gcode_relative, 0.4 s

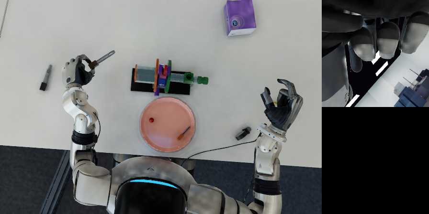R 302 -279 269, 80 56 -20, -57 63 -53, 28, tips -12 -77 125, -13 -118 124, -1 -82 78, 13 -84 74, 29 -88 66. L 329 238 121, 58 -53 -62, 74 66 13, 15, tips 22 77 131, 19 104 130, 20 80 83, 32 82 74, 44 86 63. Camera 132 -11 899, 12 2 -99, 13 -99 0

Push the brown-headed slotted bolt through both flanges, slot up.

T1 G91 G1 X0.0 Y0.0 Z0.0 A0.0 B0.0 C0.0 S31.0
T2 G91 G1 X10.7 Y-39.4 Z10.8 A2.5 B3.2 C-14.7 S0.0
